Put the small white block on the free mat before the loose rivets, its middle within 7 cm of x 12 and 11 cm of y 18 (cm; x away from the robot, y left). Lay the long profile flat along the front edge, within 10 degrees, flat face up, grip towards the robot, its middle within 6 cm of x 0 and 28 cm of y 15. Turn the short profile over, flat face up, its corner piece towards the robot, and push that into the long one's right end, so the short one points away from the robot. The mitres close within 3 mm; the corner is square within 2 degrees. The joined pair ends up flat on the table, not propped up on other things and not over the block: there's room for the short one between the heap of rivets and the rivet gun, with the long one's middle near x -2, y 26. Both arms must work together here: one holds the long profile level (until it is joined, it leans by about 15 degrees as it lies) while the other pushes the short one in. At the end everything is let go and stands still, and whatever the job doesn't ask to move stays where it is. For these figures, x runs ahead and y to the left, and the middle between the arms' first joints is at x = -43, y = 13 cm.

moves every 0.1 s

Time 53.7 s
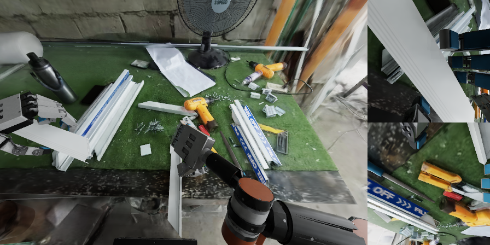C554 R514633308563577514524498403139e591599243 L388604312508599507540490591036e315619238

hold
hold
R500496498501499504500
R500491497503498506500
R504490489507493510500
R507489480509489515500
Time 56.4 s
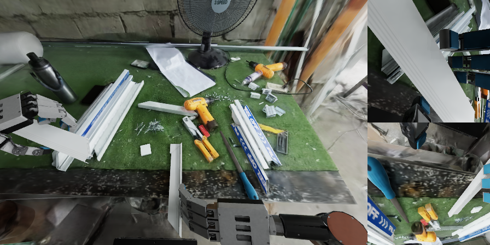C554 R527641264512580559587520455138e626603203 L388604312508599507540490591036e315619238

R468500490
R468500491
R467499492
R467499494e482513519
R467499496e479513520
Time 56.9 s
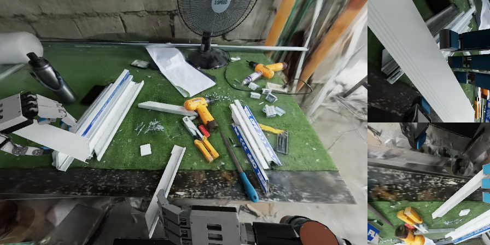C554 R512641260512580558587520455138e620607211 L388604312508599507540490591036e315619238

R466498500
R466499501
R467499503
R467499505
R471499506e474507519
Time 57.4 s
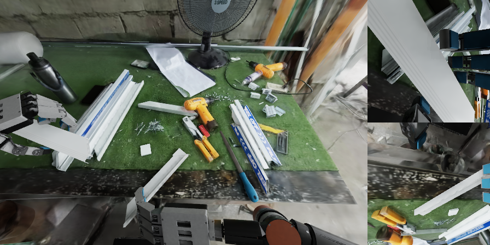C554 R494640262512580559587520455138e609609225 L388604312508599507540490591036e315619238

R474499506e475509514
R482499505
R489499503
R495500501
hold
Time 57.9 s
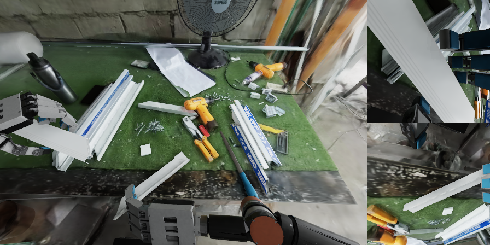C554 R486640264511580559587520455138e601610230 L388604312508599507540490591036e315619238

hold
hold
R501491500500500500460
R502482500500500500460
R502479502501500500465
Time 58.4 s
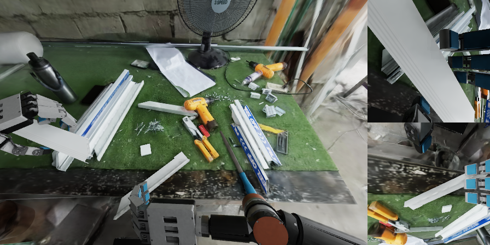C554 R486635263511580559587520455073e601608231 L388604312508599507540490591036e315619238

R500479501501500500461
R492483512493506504506e489504505
R485487524485510509506e480517502
R482492528482512511500
R482498528480513511500
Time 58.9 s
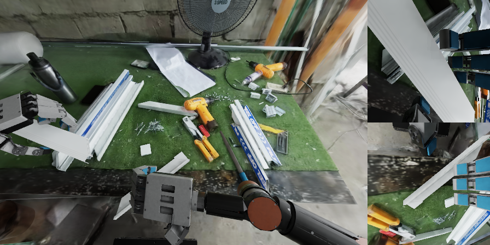C554 R480629274508592538576519438053e595610234 L388604312508599507540490591036e315619238

R481499528480512511500
R481499528480513512500
R482502528480513512500e472519497
R482505527480512511500
R489512515490506506500
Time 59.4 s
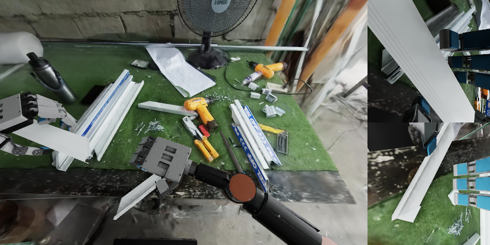C554 R472630288492600504557508418053e583618234 L388604312508599507540490591036e315619238

R496519502
R499512499
R500503499
hold
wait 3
R500503501
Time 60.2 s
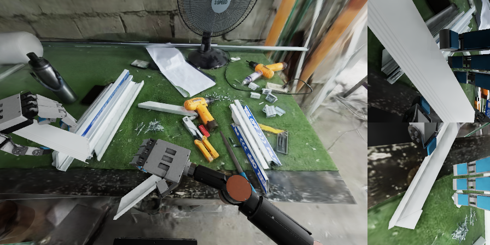C554 R471635289492600503557507418053e580622231 L388604312508599507540490591036e315619238

R501506501
R501512500
R500517500
R499514499
R499510499
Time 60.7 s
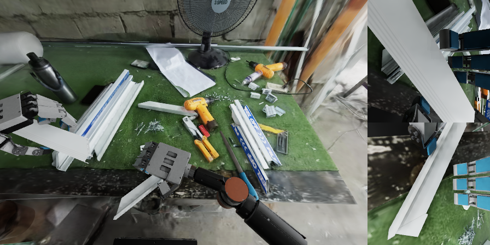C554 R472640289492600503557507418053e578626228 L388604312508599507540490591036e315619238

R500505500
hold
hold
hold
R500501500
R500502500
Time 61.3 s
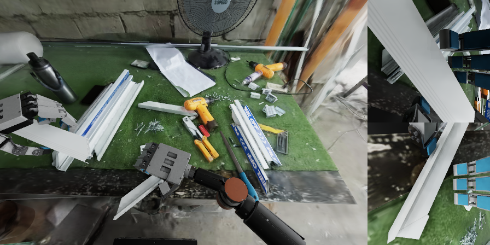C554 R472642289492600503557507418053e577627227 L388604312508599507540490591036e315619238

R500502500
R500502500
R500502500
R500503500
R500503500
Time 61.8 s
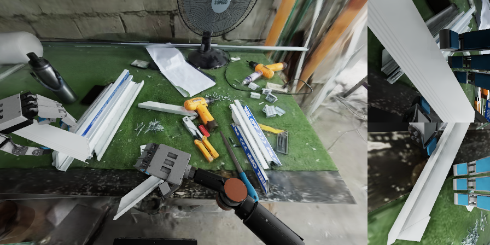C554 R472643289492600503557507418053e577627227 L388604312508599507540490591036e315619238

hold
R500502500
R500503500
R500500500
hold
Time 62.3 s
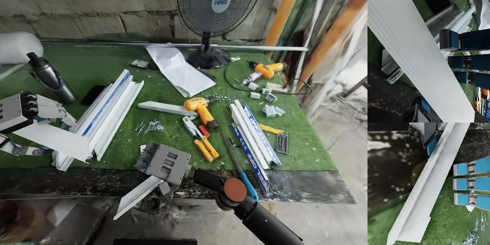C554 R471643289491600503557507418053e576627226 L388604312508599507540490591036e315619238

hold
R500499501
R500498501
hold
hold
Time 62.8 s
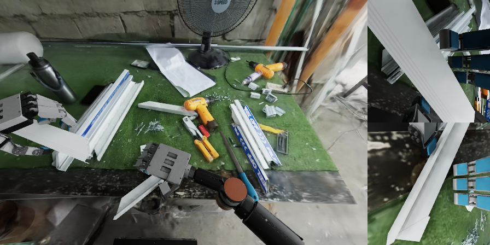C554 R471643289491600503557507418053e576627227 L388604312508599507540490591036e315619238

hold
R500501500500500500460
R500501500500500500460
R500501500
R500502500
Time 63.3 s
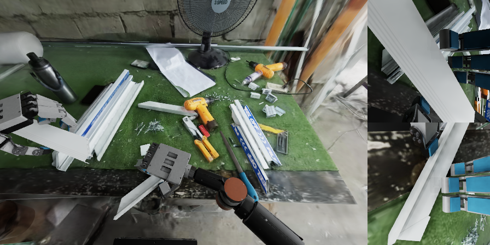C554 R471643289491600503557507418017e576627227 L388604312508599507540490591036e315619238

hold
hold
hold
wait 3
R500499500
R500497500
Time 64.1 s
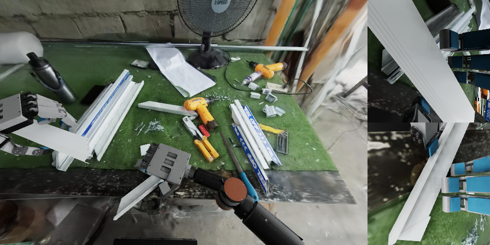C554 R471643289491600503557507418017e576627227 L388604312508599507540490591036e315619238

R501493500
R501491501
R500491501
R500491500
R500495500
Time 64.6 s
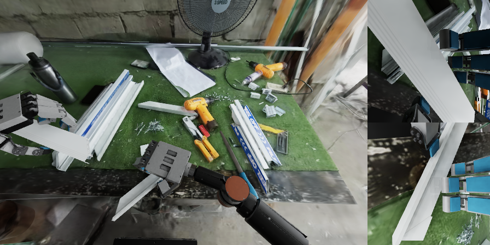C554 R471639289491600502557507418017e578625229 L388604312508599507540490591036e315619238

hold
hold
hold
R500496500
R500493500500501501500
R499484500500502503500
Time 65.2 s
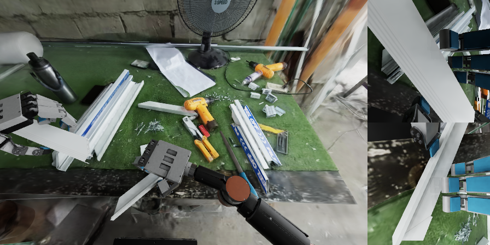C554 R471636289490599503556508417017e579624230 L388604312508599507540490591036e315619238

R498477500500503504500
R500470502497504507500
R502465503494505509500
R505466505491506512500
R507468507488506515500
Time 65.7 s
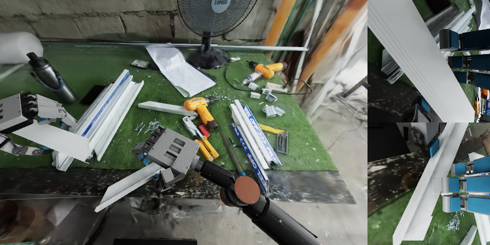C554 R472619291472596493546507412017e581623230 L388604312508599507540490591036e315619238

R508474508486506517500
R508478508486506517500
R508480508485505516500
R508479508485505516500
R509478509486505516500
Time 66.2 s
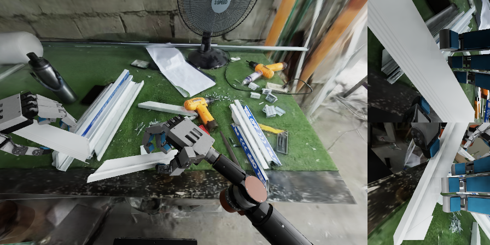C554 R477606295443577474536495407017e579629224 L388604312508599507540490591036e315618238

R509478509486505516500
R509478509485505516500
R509478509484505516500
R510478510484505515500 L502499500
R510479511485505515500 L503498500
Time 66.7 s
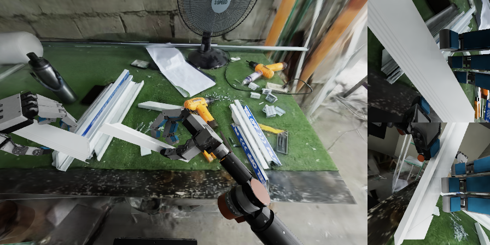C554 R482594301420547462531478407017e576632221 L388604312508599507540490591036e315618238

R510482511484505514500 L506495501
R510483511483504514500 L509493501
R511486511484504513500 L513490501499501500500
R511489511484505513500 L516488502
R511492511483505514500 L519486503
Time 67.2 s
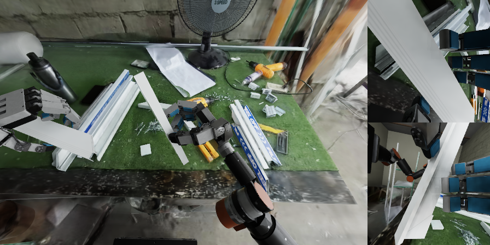C554 R489587307408511461531458415017e574634220 L395599313508600506541491591036e319615242

R511493511483504514500 L521486502
R511496511483504514500e498501498 L522487502499501499500
R511499511484503514500e498502497 L523489502
R512503511485502514500 L524492503
R513503511484502515500 L524493503
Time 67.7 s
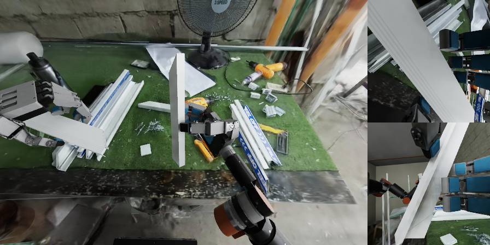C554 R495586314409473469541443429017e571636218 L407594314508600505541492591036e327611247

R512504510484502516500 L524495502499501500500
R512504509485501516500 L525496502
R513505508485500516500 L526498502499501500500
R513504508486500517500 L525499502
R512504508486499517500 L525499502499501499500
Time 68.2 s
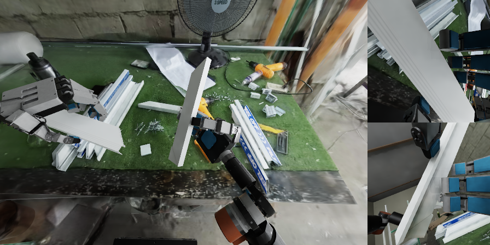C554 R502588318423439483559441445017e568638215 L420593315509600503542494590036e336607249

R512504508486498517500e505500499 L525500502
R513503508486498517500e508499500 L525500502
R513504507486498516500 L526500502499501500500e525496501
R513502507486497517500 L526500502e525495501
R513502507486496517500 L526500502499501499500
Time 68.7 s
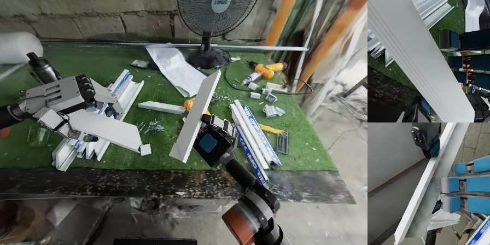C554 R509590322448414500580452464017e569638215 L434593317509600502543495590037e347605250

R510502507488496515500 L523500502
R508502507489497514500 L521500502499501499500
R495502509492496511500 L518500501
R481501511495495507500 L515500500
R484500509497496505500 L509500501
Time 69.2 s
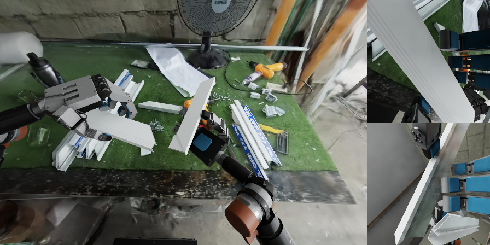C554 R507591327467406511591465477017e568636218 L443593318510599500544495590037e354603250

R490500506499497503500e502495508 L505500501
R496501503e505497504 L502500500
Le497497502
Le497497502
hold
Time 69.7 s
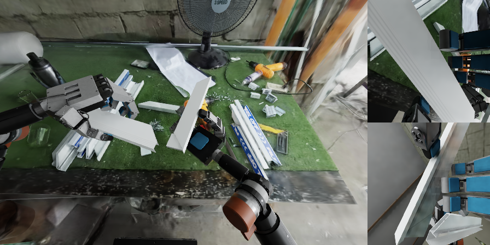C554 R506591328468406511592467479017e569635220 L444593318510599500544495590037e355602250

hold
hold
hold
R497499501501501502500
R495499503501502503500
R491500506502502505500
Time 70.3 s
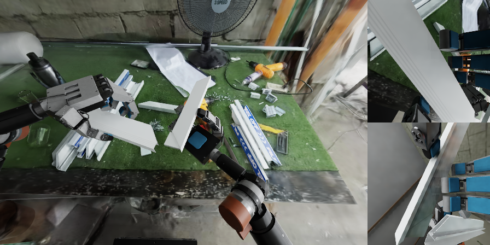C554 R504591329472405509593470477017e566635220 L444593318510599500544495590037e355602250

R489499508504503507500
R490500505502502504500
R491501503e500497504
R496501502e505497504
hold
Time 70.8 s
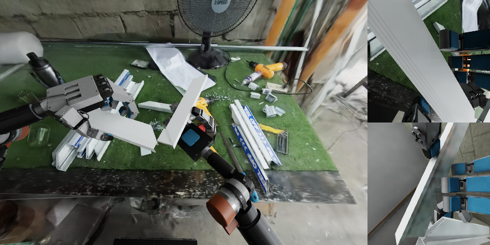C554 R500591331476403508593475474017e562634221 L444593318510599500544495590037e355602250

hold
hold
R498501501
R497501502
R496500501
R496500501
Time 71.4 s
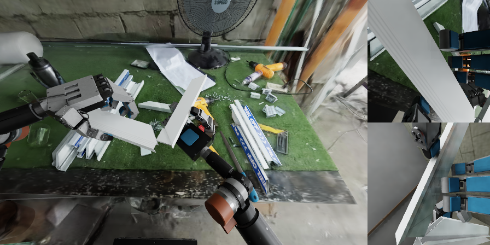C554 R499591332476403508593475474017e561634221 L444593318510599500544495590037e355602250

R497499501e506497504
R498497500e508497504
R497499500
R496501500
R495501500
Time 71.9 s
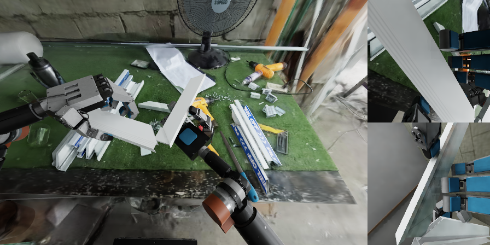C554 R497591332476403508593475474017e562633222 L444593318510599500544495590037e355602250

R494501501
R496501501
Re505498502
Re505498502
hold
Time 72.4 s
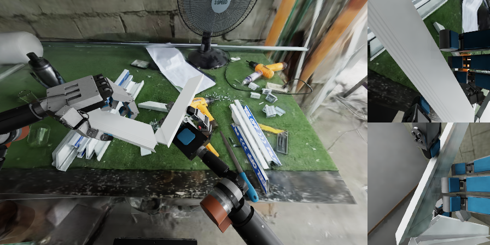C554 R496591333476403508593475474017e562633223 L444593318510599500544495590037e355602250

hold
hold
hold
hold
R497500500500499500500
R494500501
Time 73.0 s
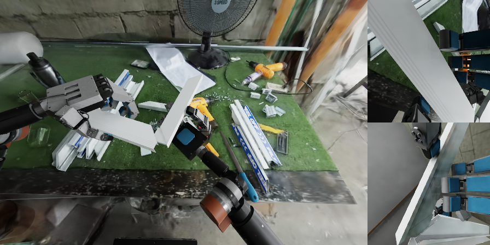C554 R495591333476403507593475475017e562632223 L444593318510599500544495590037e355602250

R492500502
R491500503
R491500503e499495506
R491500503e500495506
R492501502
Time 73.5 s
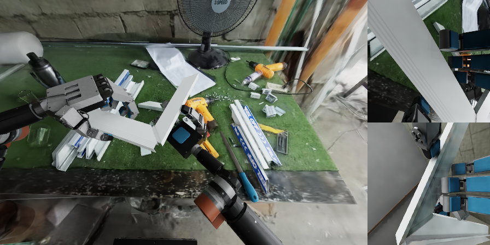C554 R491592334476403508593475475017e560631225 L444593318510599500544495590037e355602250

R493500502
R494500502
R496500502
R498500501
hold
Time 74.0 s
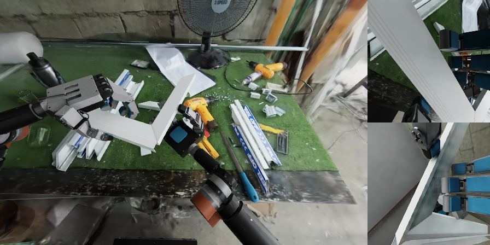C554 R489592335476403507593475475017e558630226 L444593318510599501544495590037e355602250

hold
hold
R500501500499500500540
R500502500499500500540
R500504500500500500540
R501507500500500500540
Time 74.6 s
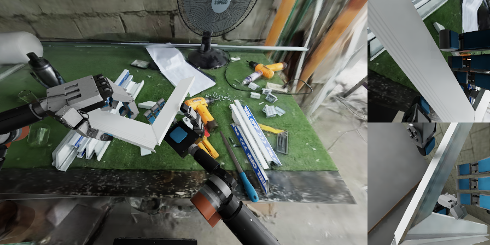C554 R489593335476403508594475475074e559630226 L444593318510599500544495590037e354602250

R501510500500500500540e507500500
R501512500500500500540e507500500
R502515499500499499536 Le496496503
R504516499499500499519 Le495496503
R509517497499500499506
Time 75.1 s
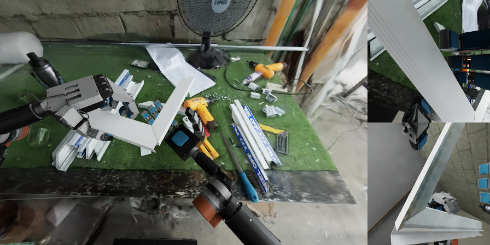C554 R490599335476403508594475475131e562631225 L444593318510599501544495590037e353601250

R513517495
R521514493
R526510491
R526503492
R525497494
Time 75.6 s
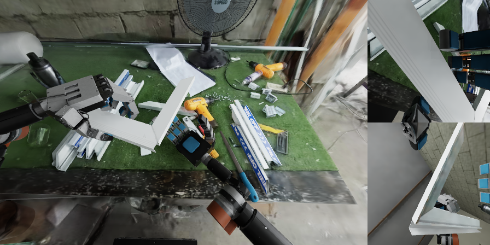C554 R502603330476403508594475476132e575632220 L444593318510599501544495590037e353601251

R539490492
R554486488
R559485487499501500500
R559484487498501501500
R542486491488499508500
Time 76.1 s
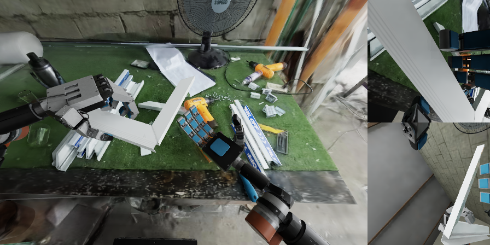C554 R529596324480403513595478477132e600626214 L444593318510599501544495590037e353601250

R524488494477498515500
R515489494474498517500 L501502499
R513489494474498517500 L501504497
R512490494474499517500 L501508493500500501500e493505498
R512491494473499516500 L502512491501499502500e492509497
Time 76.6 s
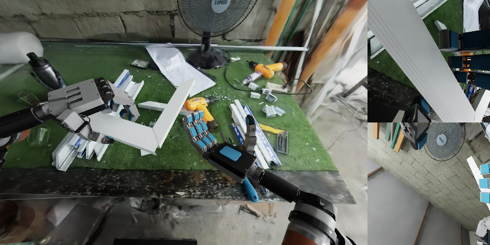C554 R537591321510421560599502485132e609620213 L444596315510600501544495590036e352604250

R512494493473498516500 L503518488502498502500
R513495493473499515500 L504521484503497502500
R511499492472500515500 L504524480503495503500
R510501491473501514500e498493512 L505526479503494503500
R509507489472502514500e495497511 L505526478503493503500
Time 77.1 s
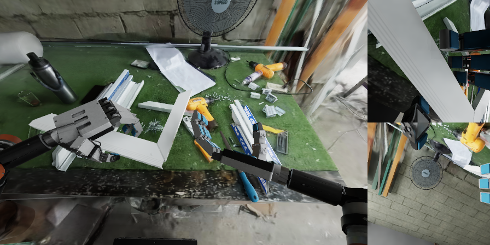C554 R544593317528470591595522478133e612613218 L446608306505600506536492593036e351615242

R505512486472502514500 L506524476503492503500e531538461
R502517484472503513500 L506523476503490503500e543540450
R501521483472505513500 L507522474501489501500
R498524480472505513500e491506505 L507521473501489501500
R495527478472505513500e488510505 L507521472501489501500e539520435
